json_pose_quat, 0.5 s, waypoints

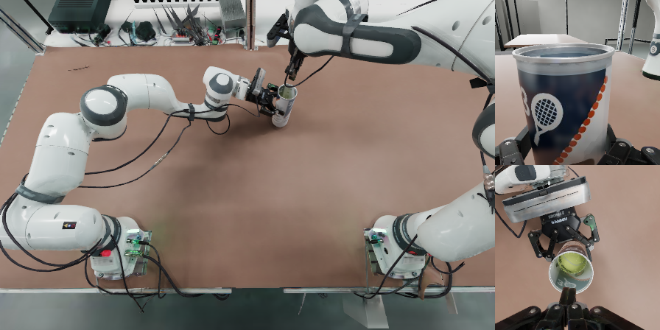R 523 -138 297, 0 0 -100, 87 -48 0, 0. L 519 -135 123, -25 -93 -25, -97 26 2, 74. Camera -54 19 936, 35 1 -94, 0 -100 -1
{"right": {"position": [0.523, -0.138, 0.297], "rotation": [0.001, -0.862, -0.508, -0.001], "gripper": 0.000}, "left": {"position": [0.519, -0.135, 0.123], "rotation": [0.488, 0.487, -0.625, 0.367], "gripper": 0.074}}

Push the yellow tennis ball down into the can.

{"right": {"position": [0.523, -0.138, 0.298]}, "left": {"rotation": [0.489, 0.487, -0.624, 0.367], "gripper": 0.086}}
